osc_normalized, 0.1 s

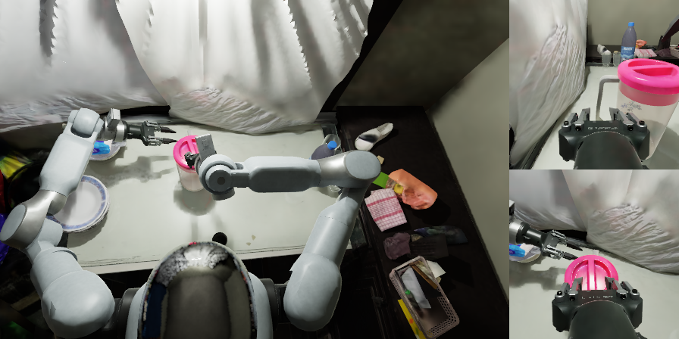R 476 21 300, 63 19 -75, 29 -96 0, 43. L 604 107 181, 15 -90 -42, -99 -16 0, 38. Camera 7 -6 1165, 41 -17 -89, -7 -99 15

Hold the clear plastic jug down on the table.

[0.000, 0.000, 0.000, 0.000, 0.000, 0.000, 0.17, 0.009, -0.056, -0.027, 0.001, -0.007, -0.001, 0.41]
